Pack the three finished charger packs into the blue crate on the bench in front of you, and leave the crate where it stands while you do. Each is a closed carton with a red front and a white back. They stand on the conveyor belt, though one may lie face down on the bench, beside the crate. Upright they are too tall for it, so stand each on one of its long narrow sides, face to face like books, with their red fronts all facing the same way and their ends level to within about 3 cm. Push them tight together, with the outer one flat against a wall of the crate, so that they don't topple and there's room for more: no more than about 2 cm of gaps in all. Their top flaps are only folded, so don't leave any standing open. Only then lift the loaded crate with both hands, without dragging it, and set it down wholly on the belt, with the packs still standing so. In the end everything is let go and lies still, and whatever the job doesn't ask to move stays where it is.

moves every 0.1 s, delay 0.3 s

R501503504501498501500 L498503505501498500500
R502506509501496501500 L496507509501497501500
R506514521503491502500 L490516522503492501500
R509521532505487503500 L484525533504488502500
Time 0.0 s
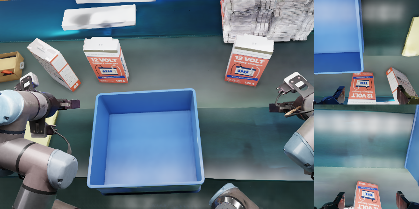C562 R590687343500589545400500501087 L408682352501587550400499503087

R513532548507481505500 L476538549506483503500
R517540561509476507500 L469548561507478504500
R520548573511471509500 L464556571508475505500
R522553580512468510500 L461561578509472505500
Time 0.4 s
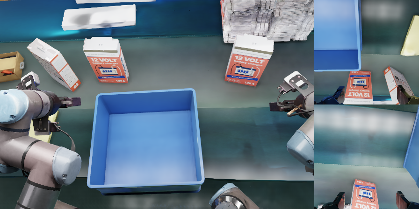C562 R591690347496588547400498494087 L406686356498586552400499498087

R523556584513466510500 L459564581510471505500
R523558586513465510500 L458566583510470505500
R524557587513465510500 L457567583510469505500
R523558587513465510500 L457567583510469505500
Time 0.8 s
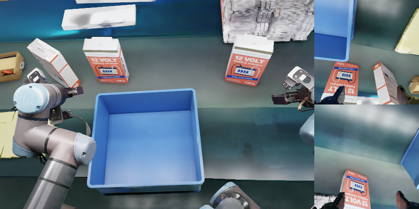C562 R596701363479583551404493471087 L399698373484582555403496478087

R523558588514465510500 L457567583510469505500
R523559588514465510500 L457567583511469506500
R523560588514465511500 L458566583511470506500
R524560588513465511500 L458565582510470506500
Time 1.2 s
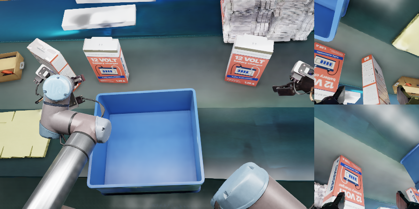C562 R602715384457575550418490444087 L389714394467576555412495454087

R523559586513465511500 L462559574509473505500
R523558584513466510500 L466553566508476504500
R520553575512469509500 L473542551507481503500
R517547566510473508500 L480532539505486503500
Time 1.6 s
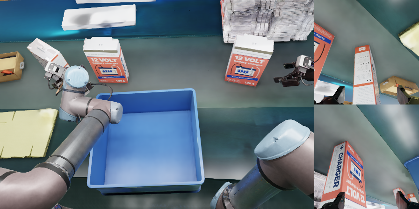C562 R609729405437566542439492421087 L380730414450570551426496432087

R513537551508479506500 L487521525504491502500
R509528538506484505500 L492512515502495501500
R506518524504490503500 L495506508501497501500
R503511515503494502500 L497503505
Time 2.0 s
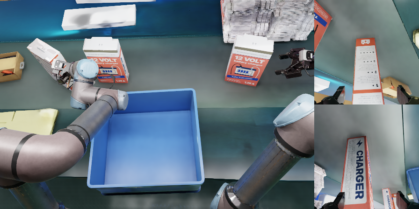C562 R615741423423557529462497408087 L374741428440565545439499421087

R502506508501497501500 L498501503
R501503504
R500502502
hold
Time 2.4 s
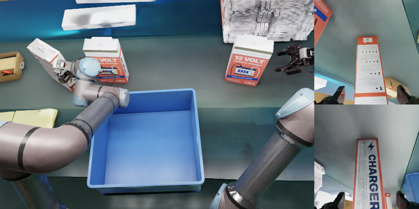C562 R617746430419553524472499404087 L373743431438564544442499419087

hold
hold
hold
hold
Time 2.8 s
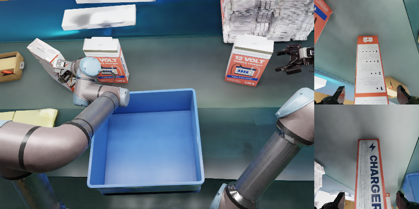C562 R617747431418553523473500404087 L372743431437564544442499419087

R497502501
R494504501
R485509503
R477514505
R468519507
R462522509
R460523509
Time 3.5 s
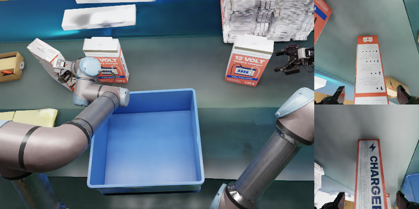C562 R616749431418553523473499404087 L372743431437564544442499419087

R460523509
R467519507501501501500
R474515506
R483509504
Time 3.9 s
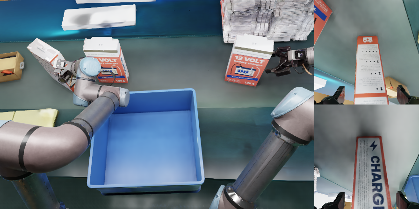C562 R607754433418553523473499404087 L372743431437564544442499419087

R489505502
R494501501
R497500501
R499498500
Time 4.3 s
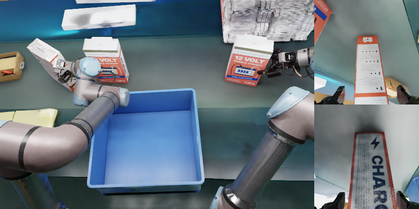C562 R601758435418552523472500404087 L372743431437564544442499419087

R499498500
R500498500
hold
hold
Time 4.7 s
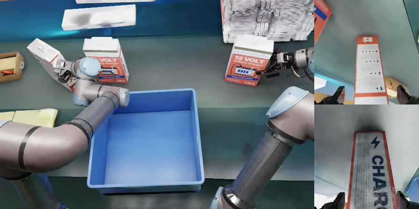C562 R600759435418552524472500404087 L372743431437564544442499419087

hold
hold
hold
hold
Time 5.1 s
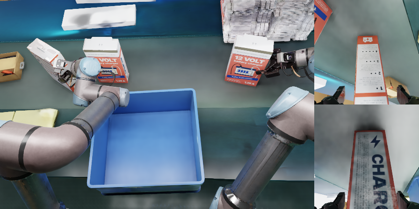C562 R600759435418552524472500404087 L372743431437564544442499419087

R500501500500500500460
R499501500500500500460
R499501500500500500460
hold
R499501500500500500460
R499501500500499500460
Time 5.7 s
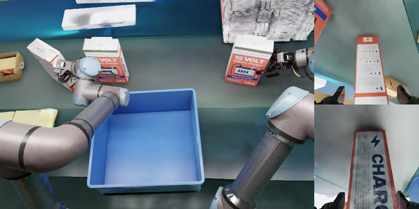C562 R600758435418552524472500404080 L372743431437564544442499419087

R500499500499499497460
R501497499498499494460
R504490499496500486490
R508484498495500479490
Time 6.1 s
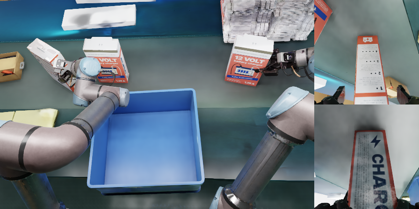C562 R600758436418552524472500404064 L372743431437564544442499419087

R509473495494499469490
R510465492493498462490
R501457483495493460490
R492450476497490460490
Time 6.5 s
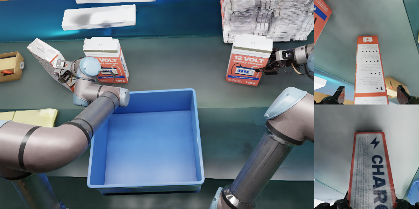C562 R600757435423561521473500404064 L372743431437564544442499419087

R476443466502483464490
R461439457505477469490
R448436448507472474490
R439435443509467477490
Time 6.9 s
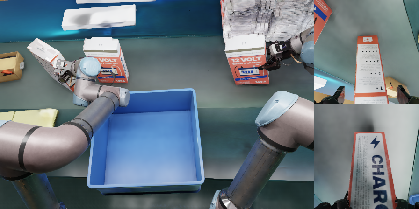C562 R601748431445583514478502402063 L372743431437564544442499419087

R434434439509465479490
R431434437510464480490
R430434436510463480490
R430435435510463481490
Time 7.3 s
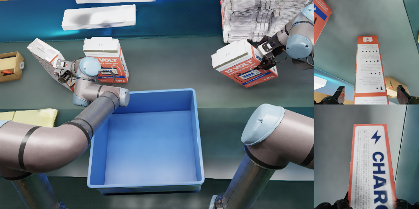C562 R589733420464593508501509400062 L372743431437564544442499419087

R429435435510463481490
R429435435509463481490
R429434436509463481490
R429434436509463480490
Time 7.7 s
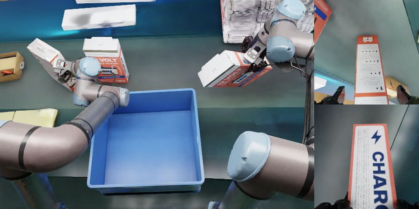C562 R571717406478597506533513406062 L372743431437564544442499419087

R429436436510463480490
R429439435510463480490
R428450435510462480490
R428461434510462480490
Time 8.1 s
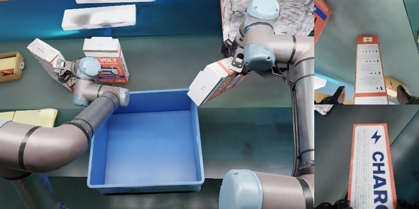C562 R553702392492599508562511422062 L372743431437564544442499419087

R426480433510461480490
R425496433510461480490
R425511433510461480490
R425522434510461480490
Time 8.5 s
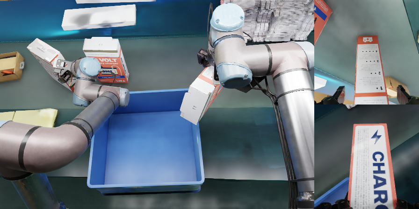C562 R535689377506599515584504446062 L372743431437564544442499419087

R431525440510464482490
R438526446509468484490
R452521457507475487490
R464516467506481490490
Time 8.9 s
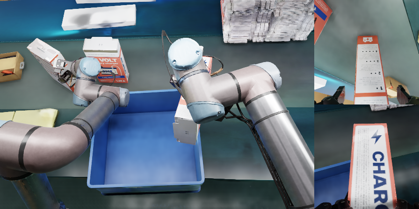C562 R516691361515595526597491476061 L372743431437564544442499419087

R477509479504487493490
R486505488503492496490
R493502494501496498490
R497500497
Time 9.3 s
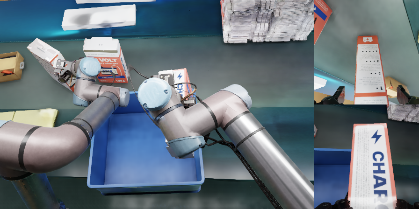C562 R503697351519592535598480497061 L372743431437564544442499419087

hold
hold
hold
hold
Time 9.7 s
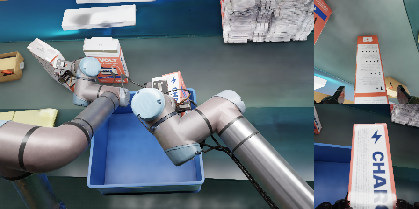C562 R500698348520591537597478502061 L372743431437564544442499419087

hold
R501506501 L498503501
R501512501502500500490 L495505503
R503532501 L489512507
R504549501503499500490 L482518511
R505568500503499500490 L475525515
R505582500 L470530518501500499500
R505592500 L469532519
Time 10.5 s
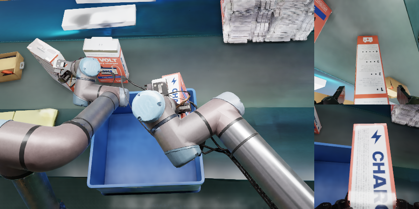C562 R501701348520590538597477502061 L371744432437564544442499419087

R504598500 L469532519
R504600500 L474526516
R504600500 L479521513
R505590500 L486514509
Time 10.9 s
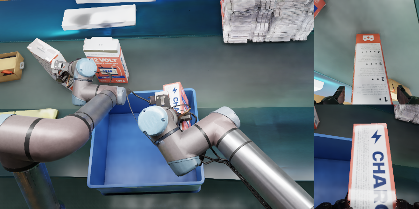C562 R502719349520589540597477502061 L365751436438564544442500419087

R506580500 L491509505
R507562500 L495505503
R508547499 L497502501
R507531499 L498501501
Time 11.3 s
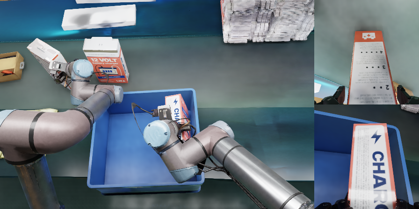C562 R502742349520589541597477502061 L360756439438564545442500419087

R506521499
R504513500
R503508500
R502505500
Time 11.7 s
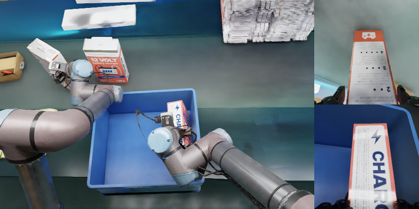C562 R504754349520589541597477502061 L359757440438564545442500419087

R501503500
R501502500
R501502500
R501502500
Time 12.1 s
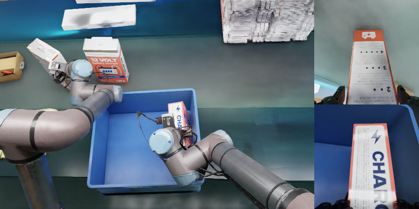C562 R505756349520589541597477502061 L359757440438564545442500419087

hold
hold
hold
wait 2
R499499500501500500514 L500500500500500500460
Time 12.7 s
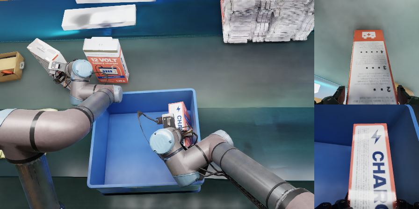C562 R505756349520589541597477502061 L359757440438564545442500419087

R499498500501500500512 L499501500500500500460
R499497500501500500512 L499501500500500500460
R500497499500500500512
R500495499500500500509 L499501500500500500460
R500493499 L499501500500500500460
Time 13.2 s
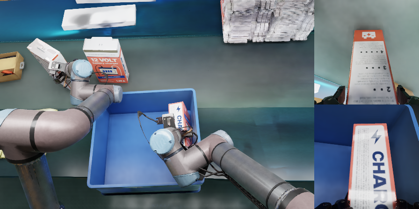C562 R505756349520589541597477502063 L359757440438564545442500419079

R500488499 L500499499498500497460
R500483500 L501496498496500495460
R500476500 L504489496492500488490
R501470500 L507483494488500481490
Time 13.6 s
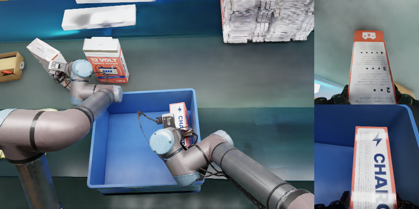C562 R505755349520589541597477502073 L359757440438564545442500419069

R501461499 L513470491483501474490
R501454499 L518459488479501468490
R501446499500503501500 L525445483477502468490
R502440499500505502500 L531435478477503469490
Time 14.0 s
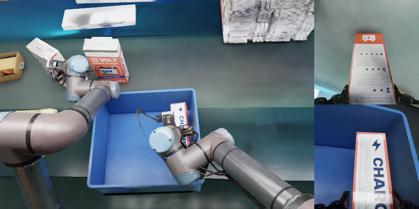C562 R505750349520589541597477502073 L360756439444572540442500419070

R507444499501515507500 L537421473480505474490
R511450499502523511500 L541410469483507480490
R518463499503534516500 L546403466486509484490
R523475499504543520500 L548399464488510488490
